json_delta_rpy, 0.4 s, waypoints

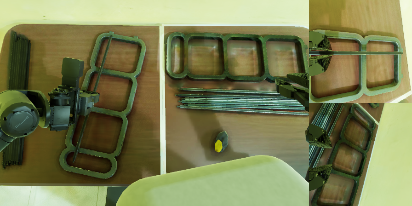R 450 -309 181, 64 31 -71, 43 -90 -1, 36. L 410 278 49, 49 -7 -87, -14 -99 0, 7. Camera 152 49 846, 29 2 -96, 7 -100 0

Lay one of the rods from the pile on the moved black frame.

{"right": {"position": {"x": 0.0, "y": -0.1, "z": 0.1}}, "left": {"position": {"x": 0.7, "y": 0.7, "z": -3.6}, "rotation": {"roll": 0.1, "pitch": 0.0, "yaw": 0.0}, "grip": 0.00}}
